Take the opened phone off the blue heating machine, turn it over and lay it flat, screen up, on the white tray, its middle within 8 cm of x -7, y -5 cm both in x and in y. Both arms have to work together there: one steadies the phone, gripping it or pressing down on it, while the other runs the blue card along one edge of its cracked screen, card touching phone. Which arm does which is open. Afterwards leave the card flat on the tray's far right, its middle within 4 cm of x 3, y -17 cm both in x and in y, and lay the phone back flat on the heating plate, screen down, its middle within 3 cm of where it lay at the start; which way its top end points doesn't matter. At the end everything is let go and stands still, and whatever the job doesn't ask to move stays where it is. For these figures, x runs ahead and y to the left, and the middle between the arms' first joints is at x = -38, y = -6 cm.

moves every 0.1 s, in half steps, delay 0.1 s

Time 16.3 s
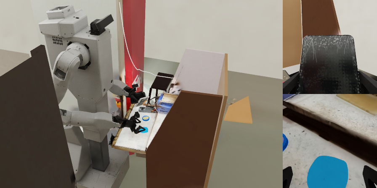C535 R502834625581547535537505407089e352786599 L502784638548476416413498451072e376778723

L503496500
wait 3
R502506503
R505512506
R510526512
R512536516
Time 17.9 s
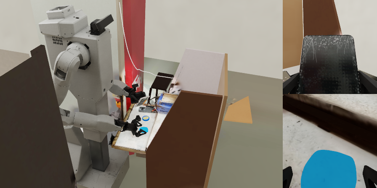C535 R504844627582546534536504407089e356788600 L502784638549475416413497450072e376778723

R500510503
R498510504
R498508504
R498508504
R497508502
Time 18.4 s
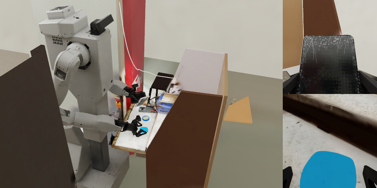C535 R505844627582546534536504407089e356788601 L502784638549475416413497450072e376778723

R498508501
R498508501
R498508501
R496508501
R496508501
R496508501500502503468
R496508501500500503468
R497506502500500503480
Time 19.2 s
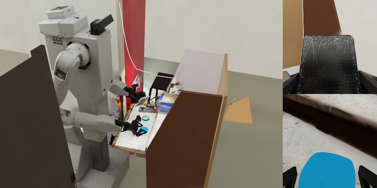C535 R506844627582546534536504407073e357788601 L502784638549475416413497450072e376778723

R499504498500500503491
R497504500500500503490
R497502500500500500490
hold
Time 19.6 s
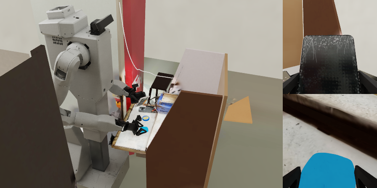C535 R506844628582546534536505407068e357788601 L502784638549475416413497450072e376778723

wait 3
R495492497500500503490
R492482493
R478468472496496508490
R470458453493494511490
R452458431491492515490 L495516491508500504490
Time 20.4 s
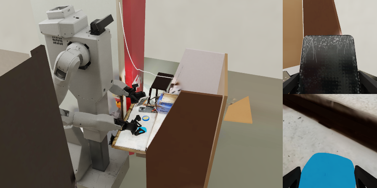C535 R502842625578553534537505407068e354787598 L502784638549475416413497450072e376778723

R440464425490490516490 L492532483515502506490
R420472441491490517490 L483572465533504509490e500498510
R408476456491490517490 L475602453544504513490
R402476471494490515490 L465626453555506517490
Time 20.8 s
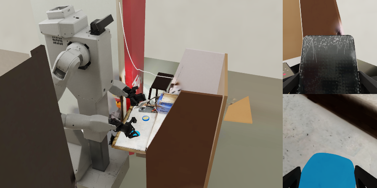C535 R488838610568566533541503409068e345782586 L501792634550489414413501450072e376778723

R404476479494490512490 L464632465558506518490
R431480484496492508490 L463628476555506517490
R454482491498494504490 L462624482555506517490
R483484498 L473612486553508524490
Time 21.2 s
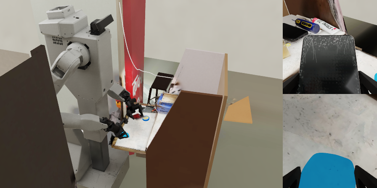C535 R470837606558574533546504411068e333774577 L494818626545529416411509455072e376778723

R502482503 L482598487549508530490
R509484505 L497576487537508527490
R512484506 L506562488529508523490
R512484506 L505548493518506516490
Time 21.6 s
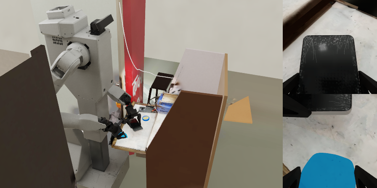C535 R468837605557575533546504411068e332772576 L490836623532561427408503462072e382781721

R512484506 L504534499511502507490
R508488504 L501518504
R507492502 L494514505
R503496500 L494510505
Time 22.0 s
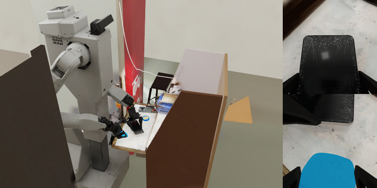C535 R469836606558574534547504412068e332772576 L492840622528566430407501464072e387784719

L495508504
L498506504
L498504501
hold
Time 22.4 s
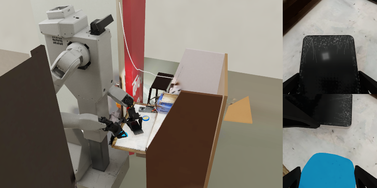C535 R469835606559573534547504412068e332772576 L491841622528566431407501464072e387784719

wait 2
L500506503
L498512501
L500514500
L502512499
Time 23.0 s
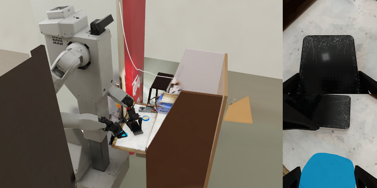C535 R469835606559573534547504412068e332772576 L491843623527567431407500464072e387784719

L503510498
L503510498
L500500500
L500500500
